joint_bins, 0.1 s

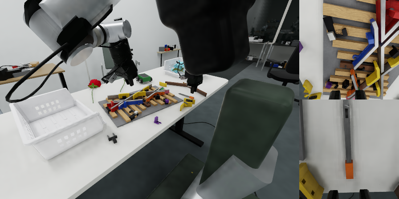R joints -47 -71 99 -120 -22 49 4, 89 -280 59, -2 0 -100, 2 -100 0, 27. L joints -38 52 -43 -125 52 81 -66, 240 117 190, 0 -25 -97, 100 0 0, 19. Camera -295 509 447, 62 -62 -48, -70 -71 0

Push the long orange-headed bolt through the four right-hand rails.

131 127 126 128 129 128 127 77 128 128 128 128 128 128 128 55
